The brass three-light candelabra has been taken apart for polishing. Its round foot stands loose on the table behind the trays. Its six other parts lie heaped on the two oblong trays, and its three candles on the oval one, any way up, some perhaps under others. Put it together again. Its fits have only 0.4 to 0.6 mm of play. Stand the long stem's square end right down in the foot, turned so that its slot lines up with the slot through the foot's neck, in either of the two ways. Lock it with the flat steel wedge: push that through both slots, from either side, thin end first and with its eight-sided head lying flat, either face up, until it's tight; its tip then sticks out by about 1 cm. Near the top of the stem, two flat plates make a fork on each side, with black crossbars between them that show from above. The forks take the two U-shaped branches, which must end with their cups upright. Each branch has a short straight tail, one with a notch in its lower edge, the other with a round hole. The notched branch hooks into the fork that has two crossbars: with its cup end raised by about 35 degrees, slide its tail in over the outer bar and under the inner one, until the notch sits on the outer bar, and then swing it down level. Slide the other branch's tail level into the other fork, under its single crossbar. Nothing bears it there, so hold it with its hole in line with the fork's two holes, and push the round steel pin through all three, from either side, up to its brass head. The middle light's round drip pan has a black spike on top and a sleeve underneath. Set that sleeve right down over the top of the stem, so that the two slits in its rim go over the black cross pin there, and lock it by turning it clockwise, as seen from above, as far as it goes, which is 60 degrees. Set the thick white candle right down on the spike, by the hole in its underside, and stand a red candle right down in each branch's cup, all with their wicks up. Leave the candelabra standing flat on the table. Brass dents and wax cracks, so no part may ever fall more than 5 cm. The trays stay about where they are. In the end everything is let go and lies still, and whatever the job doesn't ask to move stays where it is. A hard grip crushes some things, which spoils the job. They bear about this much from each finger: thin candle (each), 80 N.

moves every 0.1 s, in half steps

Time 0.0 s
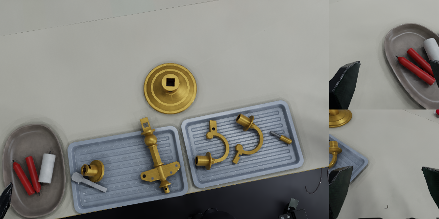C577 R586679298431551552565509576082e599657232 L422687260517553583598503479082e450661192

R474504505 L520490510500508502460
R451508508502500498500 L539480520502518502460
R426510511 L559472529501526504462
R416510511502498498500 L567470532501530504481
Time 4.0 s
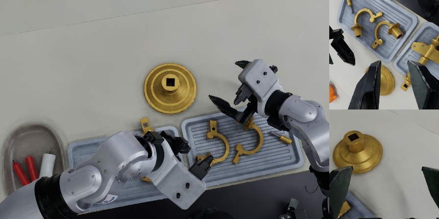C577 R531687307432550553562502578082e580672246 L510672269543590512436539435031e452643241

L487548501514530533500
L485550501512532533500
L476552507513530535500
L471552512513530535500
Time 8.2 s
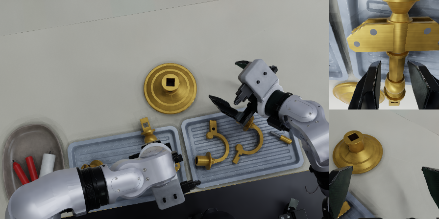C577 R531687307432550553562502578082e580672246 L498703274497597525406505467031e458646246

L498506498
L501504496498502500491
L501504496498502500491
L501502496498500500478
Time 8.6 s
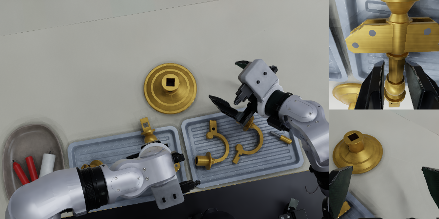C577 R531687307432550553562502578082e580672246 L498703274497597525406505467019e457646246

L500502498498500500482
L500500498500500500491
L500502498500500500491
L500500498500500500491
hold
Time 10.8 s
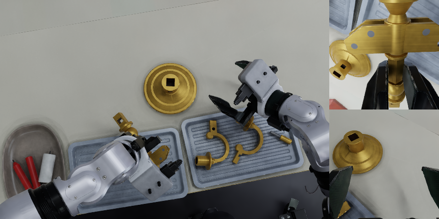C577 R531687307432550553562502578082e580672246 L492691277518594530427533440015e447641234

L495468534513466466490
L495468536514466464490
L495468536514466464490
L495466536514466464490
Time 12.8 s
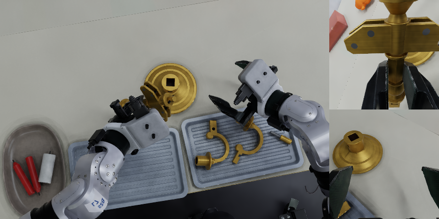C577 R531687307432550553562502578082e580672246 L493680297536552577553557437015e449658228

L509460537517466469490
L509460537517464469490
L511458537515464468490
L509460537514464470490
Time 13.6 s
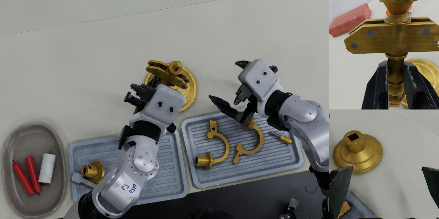C577 R531687307432550553562502578082e580672246 L501675306518536592589533470015e468673234

L515466534514466470490
L514466531513470476490
L511470527512476482490
L512472523513480484490
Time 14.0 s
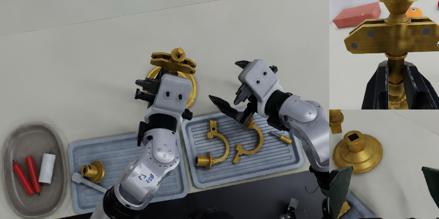C577 R531687307432550553562502578082e580672246 L504674310507533594597521486015e478676236

L512474519515484487490
L515476517513486486490
L512478513512490490490
L512484511509494494490
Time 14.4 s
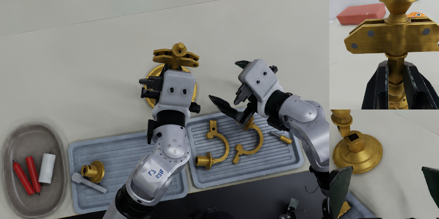C577 R531687307432550553562502578082e580672246 L505674312501531595599515494015e483677236

L506486509511496496490
L511488506511498496490
L513484505511500496490
L514478503511502498490
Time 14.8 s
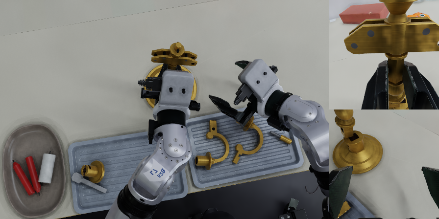C577 R531687307432550553562502578082e580672246 L504676313499529596599513497015e483677235

L512478502508502500490
L512478502508502500490
L512478502508502500490
L512478502508502500490
L510480502508502500490
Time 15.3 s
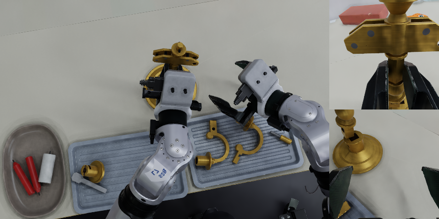C577 R531687307432550553562502578082e580672246 L505675313499529596599513497015e483677236

L508482502506502499490
L504486501
L502492500
hold
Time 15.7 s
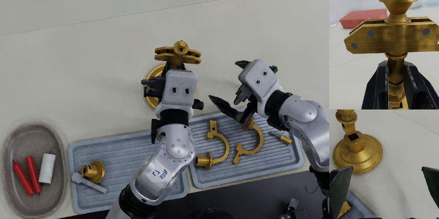C577 R531687307432550553562502578082e580672246 L506673313500526597599513496015e484677236

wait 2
L500504500
L500510500500498500490
L500514498
L500518498
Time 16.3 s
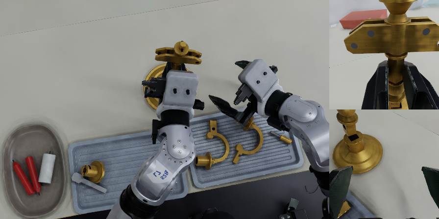C577 R531687307432550553562502578082e580672246 L506674313500525597599513497015e484677235

L498518500
L498516500
L498514500
L498514500
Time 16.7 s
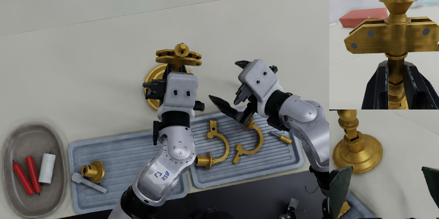C577 R531687307432550553562502578082e580672246 L506675313500525597599513497015e484677235

L498510500
L498510500
L500508502
L500510502
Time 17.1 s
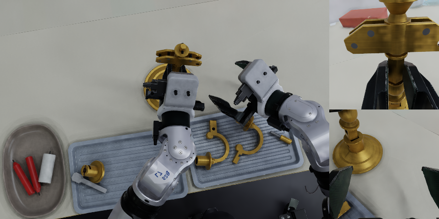C577 R531687307432550553562502578082e580672246 L506675313499525597599513497015e484678235

L501508504
L504506503
L505506503
L505508503
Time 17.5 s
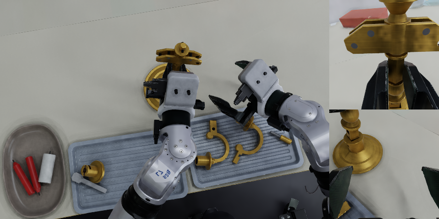C577 R531687307432550553562502578082e580672246 L506676313499525597599513498015e484677235

L505508503500500498490
L505508503503500496490
L499508496506502491490
L493504493511502488490
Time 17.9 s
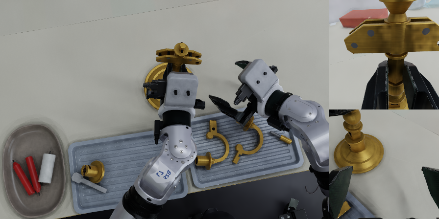C577 R531687307432550553562502578082e580672246 L507676314499523597599511499015e484678234

L495500493510502490490
L496500491510502490490
L492502488510500490490
L490500488513502486490
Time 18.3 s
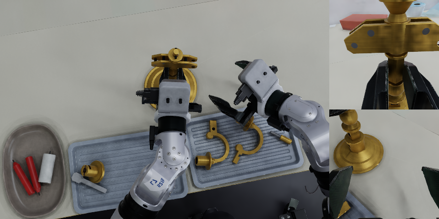C577 R531687307432550553562502578082e580672246 L505676312501517599600504498015e482680230

L495508493508500491490
L499514496
L500516498
L500516500
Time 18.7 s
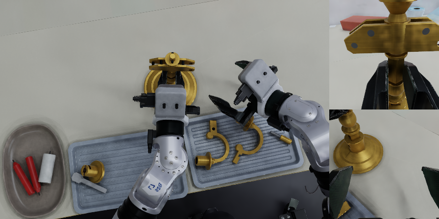C577 R531687307432550553562502578082e580672246 L505678312501513599600500499015e482681228

L500518500
L500516500
L500516498
L500518498
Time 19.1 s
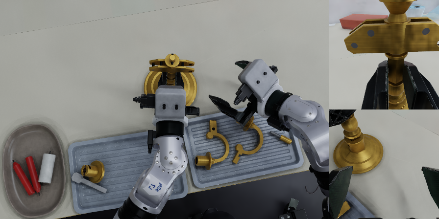C577 R531687307432550553562502578082e580672246 L505680312501513599600500499015e482681227

L500514498
L500512500
L500512498
L500512498
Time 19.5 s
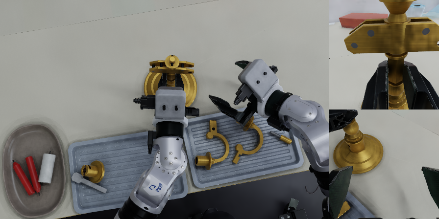C577 R531687307432550553562502578082e580672246 L505681312501513599600500499015e482681227

L500510498
L500508500
L500506498
L500506498
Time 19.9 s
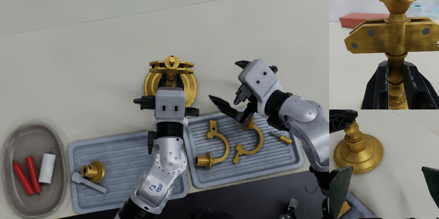C577 R531687307432550553562502578082e580672246 L505682312501512599600500499015e482681227

L500506498
L500506498
L500506498
L500506498
L500506500
L500506500
L500506500
L500506500
L500504500
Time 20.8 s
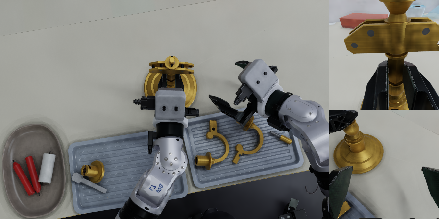C577 R531687307432550553562502578082e580672246 L504682312501512599600500499015e482681227

L500504500498500502514
L498504500498500502512
L500504500498500502510
hold
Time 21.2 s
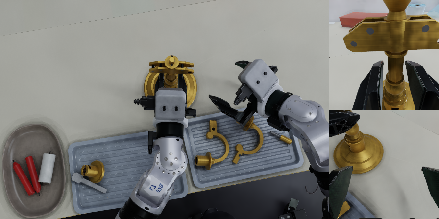C577 R531687307432550553562502578082e580672246 L504682312501513599600500499026e482681227

hold
hold
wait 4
R499496496509496496500 L500500488
R500494492518494493500 L499498475
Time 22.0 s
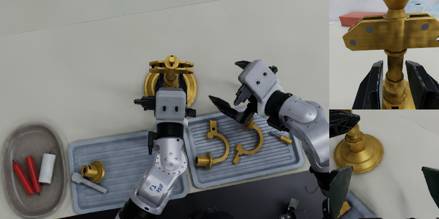C577 R531687306431550553561501579082e580672245 L505682311501514599600501499026e482682226

R497488487531490488500 L495494454500504500500
R495482485539486488500 L489492443500506502500
R493478482544484487500 L474492437497514504510
R492478480546484485500 L462492437494520507510
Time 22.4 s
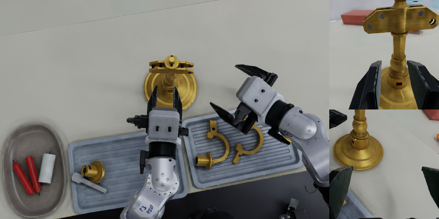C577 R530685303431544558555480581082e584673240 L501682301505515599600504495033e476682218

R492476480546484485500 L444496446490530510506
R492476480546484487500 L438498455488534510500
R493482486533488490500 L453498472491524504500
R493482486535488491500 L454498474491526504500
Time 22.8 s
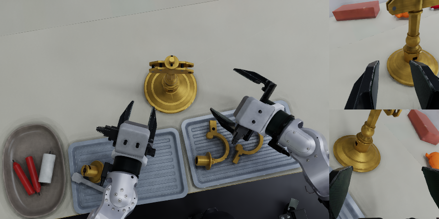C577 R530682301429535561547458578082e587672235 L492683294521523595597509476036e462677210

R493482482537486487500 L447500471488530508500
R494482478544484487500 L428504463487536514500
R493480476546482485500 L434500464487536512500
R493482476546482485500 L433500468487536512500
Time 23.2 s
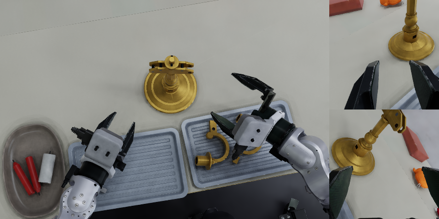C577 R529679297426525562536437569082e589671231 L482685288539534586588513455036e452668205

R495484476546484485500 L435500468487536514500
R493484476544484485500 L435502468487536514500
R493486474544484485500 L437502469487534516500
R495486474544482485500 L441502469487534516500
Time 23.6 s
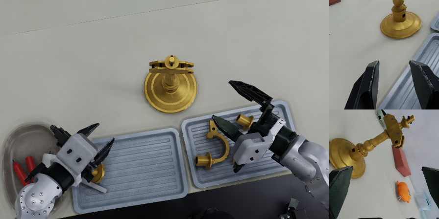C577 R528676294422515561524418552082e591669229 L474687281555546570573514433036e446659204

R495488474544482485500 L445502470487534516500
R495488474544484485500 L447502471488536518500
R495488474544484487500 L449506469488536520500
R497488475542484484500 L454510468486536520500
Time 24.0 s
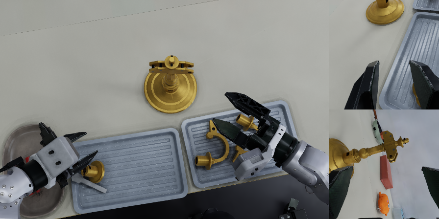C577 R527673290417506555513405530082e592668228 L468687276565555552554514417036e444655207

R499488475542484484500 L457510469484536519500
R499488477542486486500 L462510468484534519500
R499490477542486486500 L462512466484534519500
R501494486527492489500 L470508475489520514500
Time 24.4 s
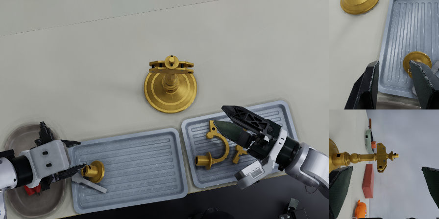C577 R526670286412500548503400506082e593667228 L464689271569565531532511406036e443654212

R502498488520494492500 L475506481489520514500
R502496492515496495500 L480506479489522514500
R502496492515494495500 L481502484491520512500
R503500496507498495500 L483506482492518511500
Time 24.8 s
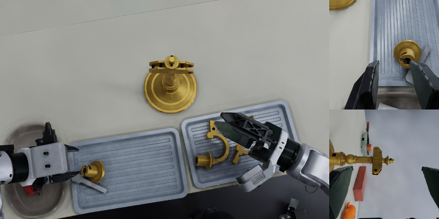C577 R526670284411499545499400496082e594666228 L462691268568572517517507402036e444653216

L485504483490520510500
L487502485492520511500e496478520
L489502485492518511500e496474518
L491504482492516509500
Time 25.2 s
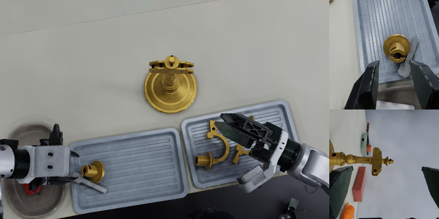C577 R526670284411499545499400495082e594666228 L462691266564576504504503400036e443651219

L494502489495508505500
L491498496
L489494502
L489492504
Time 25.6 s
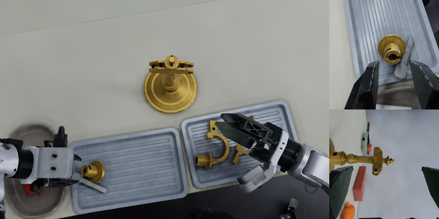C577 R526670284411499545499400496082e594666228 L463693264563577499499500400036e444650220

L489492504
L489492504
L491494504
L493494503
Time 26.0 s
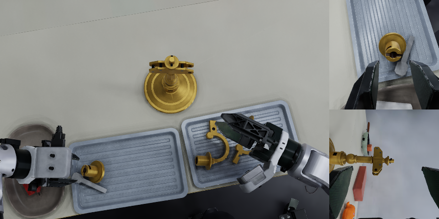C577 R526670284411499545499400496082e594666228 L461692265563578500500501400036e443650220

L496496501
L500498502
hold
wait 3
L504500501493496503500
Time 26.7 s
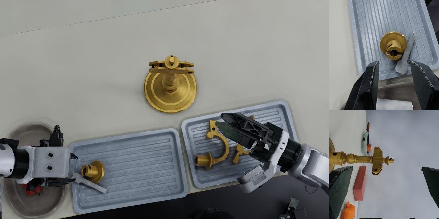C577 R526670284411499545499400496082e594666228 L461692265563578501501501400036e443650220

L506502499488492508500
L511506498480486516500
L509510496477482524500
L513518499477484522500e496474507
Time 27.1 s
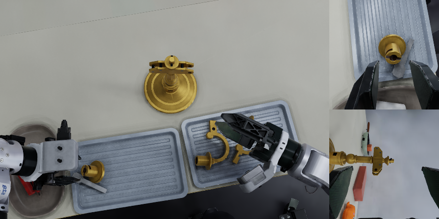C577 R526670284411499545499400496082e594666228 L463692265558581498508492401036e443648220

L515526497481486521500e500480510
L512524492487492512500
L512524490491496504500
L507518495
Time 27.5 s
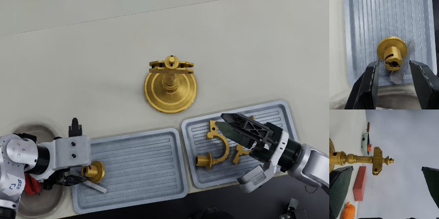C577 R526670284411499545499400496082e594666228 L465695264552585494514484402036e443646222

L509520498
L509520498
L507516497
L505516497e500494502
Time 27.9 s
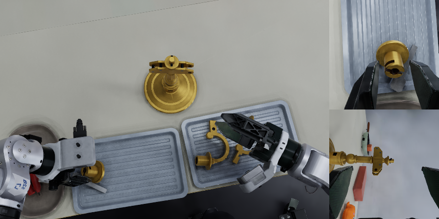C577 R526670284411499545499400496082e594666228 L467697264552585494515484402036e443647222

L505516497e499494504
L507516495
L505512495
L502506498
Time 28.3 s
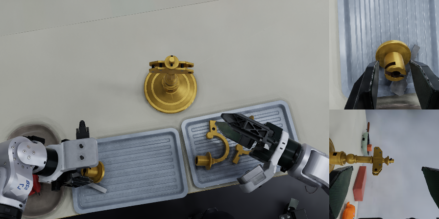C577 R526670284411499545499400496082e594666228 L467699264551586494515484402036e443646222

L502504498500500502492
L502504498500500502492
L502502498500500502476
L500502498500502502480
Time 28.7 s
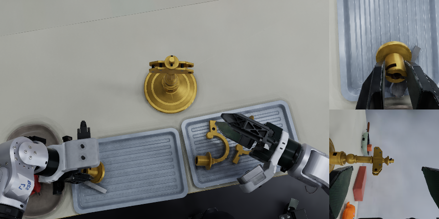C577 R526670284411499545499400496082e594666228 L468699264551586494515484402022e443646222

L498502498500502502488
L498502500500500502487
L498502500500500500487
hold
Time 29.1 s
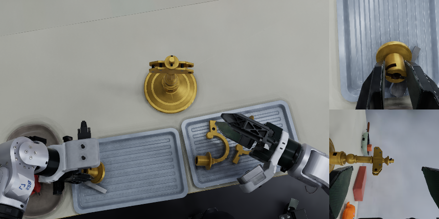C577 R526670284411499545499400496082e594666228 L468699264551586494515484402022e443646222

hold
hold
hold
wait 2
R515496497497496495480 L500488500
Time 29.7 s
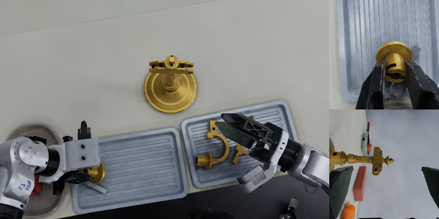C577 R526670284411500545498400496078e595664228 L468699264551586494515484402022e443646222

R528492494492492488480 L500476500
R549486490488486479487 L505454503502498498490
R559482490484484476500 L517436508506500493490
R557480491486486479500 L538434516511496484490
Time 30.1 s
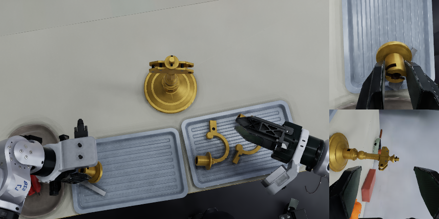C577 R534669282408516537484401503062e600654229 L468694264551586495516485403022e442643221

R548478496487488485500 L553440519513494476490
R531484500493494493500 L568450524519492469490
R516488503 L576458526521490466490
R507494506 L580462527522488464490
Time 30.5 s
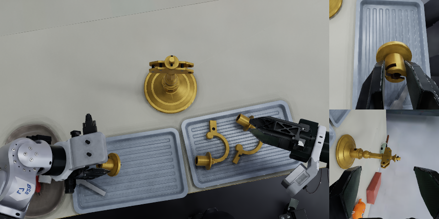C577 R539667281408522532479402506062e602647230 L478687267564576505519490402022e442643220

R505496507 L584460530524488464490
R505498505 L586460530524490462490
R505498505 L584460528524490462490
R503498505 L582458527524490462490
